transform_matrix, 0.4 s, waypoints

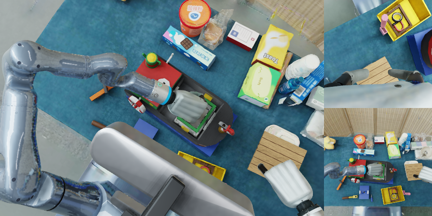R 343 -277 240, -16 6 -99, 36 93 0, 35, tips -15 100 119, -28 132 136, -31 81 85, -49 78 81, -63 79 64. L 402 41 157, 8 10 -99, -1 -100 -10, 8, tips 14 102 110, 35 115 131, 29 80 71, 47 78 67, 63 84 55. Camera 216 14 1083, 14 10 -99, 58 -82 0
right matrix: -0.921 0.357 -0.159 0.343 0.352 0.934 0.056 -0.277 0.168 -0.005 -0.986 0.240; gripper: 0.035; thumb: -0.015 0.100 0.119; index: -0.028 0.132 0.136; middle: -0.031 0.081 0.085; ring: -0.049 0.078 0.081; little: -0.063 0.079 0.064
left matrix: 0.997 -0.014 0.076 0.402 -0.021 -0.995 0.097 0.041 0.074 -0.098 -0.992 0.157; gripper: 0.008; thumb: 0.014 0.102 0.110; index: 0.035 0.115 0.131; middle: 0.029 0.080 0.071; ring: 0.047 0.078 0.067; little: 0.063 0.084 0.055

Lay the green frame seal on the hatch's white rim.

right matrix: -0.921 0.357 -0.158 0.342 0.352 0.934 0.056 -0.277 0.168 -0.005 -0.986 0.239; gripper: 0.042; thumb: -0.015 0.100 0.118; index: -0.028 0.131 0.136
left matrix: 0.997 -0.005 0.071 0.403 -0.012 -0.995 0.101 0.039 0.070 -0.102 -0.992 0.122; gripper: 0.000; thumb: 0.014 0.102 0.111
